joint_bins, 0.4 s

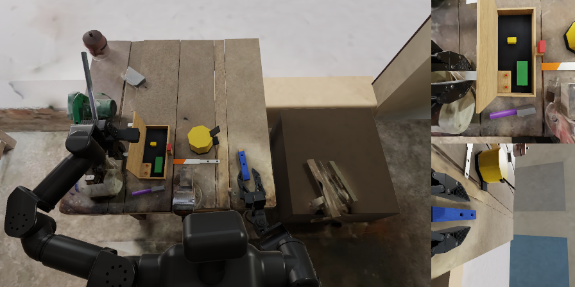R joints 34 -23 16 -130 -10 6 -18, 395 -152 100, 97 14 -21, 14 -99 0, 47. L joints -99 73 -96 -108 5 33 -85, 446 378 193, 0 -4 -100, -100 1 0, 16. Camera 17 -13 1265, 41 0 -91, -1 -100 0

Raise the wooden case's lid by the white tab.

128 128 128 128 128 128 128 114 128 128 128 127 128 129 129 74
